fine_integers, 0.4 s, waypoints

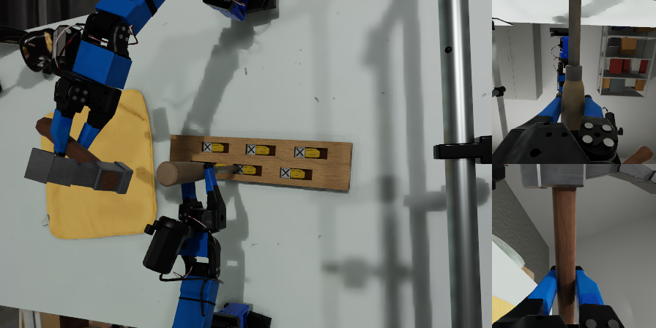R 113 -27 354, 35 94 1, 29 -12 95, 16. L 23 11 175, 5 -100 -4, 100 5 -4, 29. Camera -273 -21 699, 38 2 -93, -92 -3 -38
11314,-2694,35442,7363,20672,22107,1642,2339,1077,17481,11796,12871,-11826,2866

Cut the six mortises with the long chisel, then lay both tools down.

11232,-2338,29644,4367,20358,20577,0,2366,1056,17184,11710,12778,-11884,0
